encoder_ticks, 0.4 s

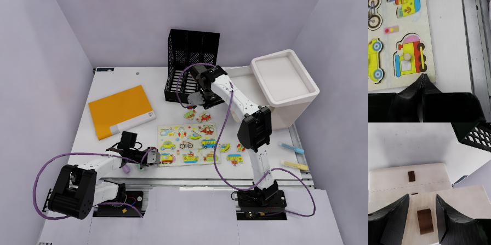R joints 32 125 124 -81 19 -76, 421 -147 168, 28 -21 -94, 93 30 21, 38. L joints -14 69 17 -14 55 70, 162 142 25, 4 -85 -53, -99 4 -14, 0. Camera -169 9 957, 51 2 -86, 0 -100 -2
2414,3470,3455,1132,2262,1186,38,1888,2830,2246,1892,2669,2841,0

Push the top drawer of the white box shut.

2323,3353,3327,1225,2258,1067,39,1890,2835,2239,1885,2635,2838,0
